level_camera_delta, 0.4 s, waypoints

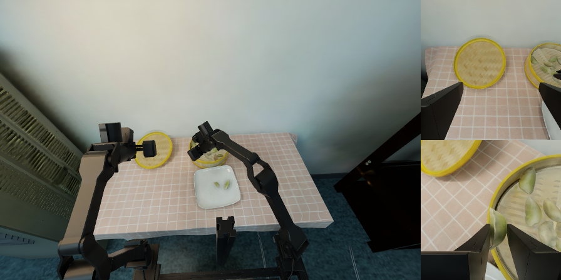R -88 725 567, -51 80 32, 68 14 72, 16. L -312 510 425, -4 66 75, 100 -2 6, 85. Camera 855, -2 74 67, 100 3 0

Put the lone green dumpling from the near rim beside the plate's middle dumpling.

R519567372499501499494 L500500500
